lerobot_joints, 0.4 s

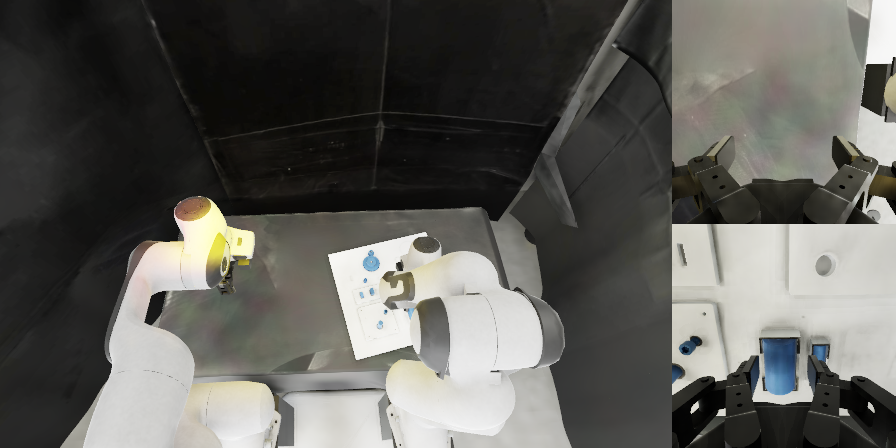R joints -20 -5 16 -166 -3 152 -57, 299 -280 55, -17 -3 -99, 19 -98 0, 44. L joints 0 -41 -1 -153 1 112 45, 331 248 311, 1 2 -100, -100 3 -1, 85. Camera -85 -27 1222, 52 -1 -85, -5 -100 -2
{"right_j1.pos": -20.1, "right_j2.pos": -5.2, "right_j3.pos": 16.4, "right_j4.pos": -166.2, "right_j5.pos": -2.7, "right_j6.pos": 151.5, "right_j7.pos": -57.3, "right_grip.pos": 52, "left_j1.pos": -0.3, "left_j2.pos": -41.4, "left_j3.pos": -1.0, "left_j4.pos": -152.7, "left_j5.pos": 0.6, "left_j6.pos": 111.8, "left_j7.pos": 45.2, "left_grip.pos": 100}

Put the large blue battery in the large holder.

{"right_j1.pos": -17.1, "right_j2.pos": -21.6, "right_j3.pos": 14.6, "right_j4.pos": -164.1, "right_j5.pos": 5.5, "right_j6.pos": 136.8, "right_j7.pos": -64.1, "right_grip.pos": 99, "left_j1.pos": -0.3, "left_j2.pos": -41.4, "left_j3.pos": -1.0, "left_j4.pos": -152.7, "left_j5.pos": 0.6, "left_j6.pos": 111.8, "left_j7.pos": 45.2, "left_grip.pos": 100}
